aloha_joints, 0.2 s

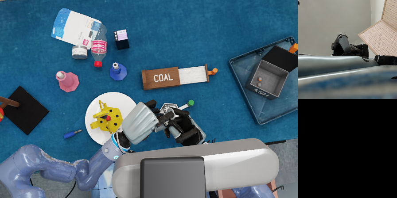R joints -19 -97 40 -125 -26 10 4, 306 -64 269, 24 59 77, 86 23 -45, 28, tips -34 82 131, -32 133 132, -28 83 92, -42 84 79, -72 97 92. L joints -65 -106 5 -93 83 96 20, 305 -53 276, -3 -84 -54, 49 -48 72, 29, tips 17 80 124, 14 132 126, 15 85 84, 29 85 71, 58 99 87. Camera 239 3 1121, 16 -1 -99, -6 -100 0
[-1.137, -1.841, 0.095, -1.631, 1.449, 1.678, 0.340, 0.31, 0.017, 0.080, 0.124, 0.014, 0.132, 0.126, 0.015, 0.085, 0.084, 0.029, 0.085, 0.071, 0.058, 0.099, 0.087, -0.327, -1.700, 0.702, -2.179, -0.453, 0.175, 0.062, 0.31, -0.034, 0.082, 0.131, -0.032, 0.133, 0.132, -0.028, 0.083, 0.092, -0.042, 0.084, 0.079, -0.072, 0.097, 0.092]

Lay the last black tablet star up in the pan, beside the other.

[-1.137, -1.841, 0.095, -1.630, 1.449, 1.678, 0.340, 0.00, 0.017, 0.080, 0.124, 0.014, 0.132, 0.126, 0.015, 0.085, 0.084, 0.029, 0.085, 0.071, 0.058, 0.099, 0.087, -0.327, -1.700, 0.702, -2.179, -0.453, 0.175, 0.061, 0.46, -0.034, 0.082, 0.131, -0.032, 0.134, 0.132, -0.028, 0.083, 0.092, -0.042, 0.084, 0.079, -0.072, 0.097, 0.092]
